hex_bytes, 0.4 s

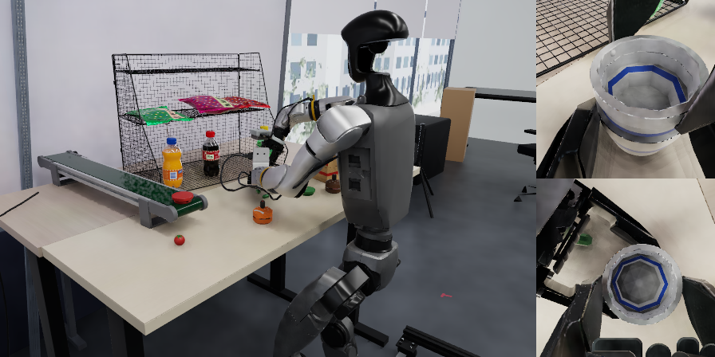R -15 381 1252, -43 87 -26, -51 1 86, 51. L -18 416 1248, -1 33 94, 100 0 2, 51. Camera 443, 0 32 95, 100 -1 0

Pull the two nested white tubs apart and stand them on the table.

8BD8116B07FC7FC801E218058047FE800800800DFD
